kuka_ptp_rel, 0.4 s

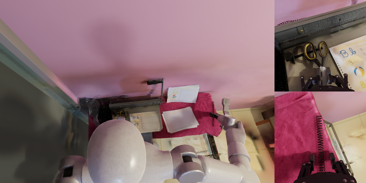R joints -31 62 7 -71 66 28 8, 304 -632 25, 48 -13 -87, -26 -97 0, 36. L joints 19 29 51 -118 -26 23 42, 289 46 86, 75 -22 -62, -29 -96 -1, 14. Camera 17 -48 1237, 40 -2 -92, -9 -100 -2

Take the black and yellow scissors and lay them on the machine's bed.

R: PTP_REL {A1 1.79, A2 -0.13, A3 -1.64, A4 1.08, A5 -0.81, A6 -0.11, A7 0.59}
R: GRIP(37.6)
L: PTP_REL {A1 -0.49, A2 -0.38, A3 0.00, A4 1.02, A5 -0.03, A6 -0.33, A7 -0.38}
L: GRIP(0.0)
